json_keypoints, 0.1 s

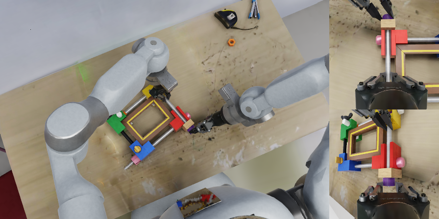R 276 -134 48, 11 57 -82, 23 -81 -53, 30. L 418 -91 45, -25 -7 -97, -27 96 0, 13. Camera 145 41 1239, 20 -9 -98, -42 -91 0
{"right": {"points": [262.8, -202.3, 146.5, 269.8, -113.8, 61.9, 281.5, -154.7, 35.0]}, "left": {"points": [448.0, -82.5, 161.3, 413.2, -75.2, 45.5, 422.1, -106.7, 45.5]}}

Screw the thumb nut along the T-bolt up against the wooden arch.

{"right": {"points": [270.1, -223.9, 129.9, 276.6, -128.8, 54.3, 285.0, -158.7, 28.3]}, "left": {"points": [448.2, -82.5, 161.5, 415.2, -81.3, 45.7, 420.7, -100.5, 45.7]}}
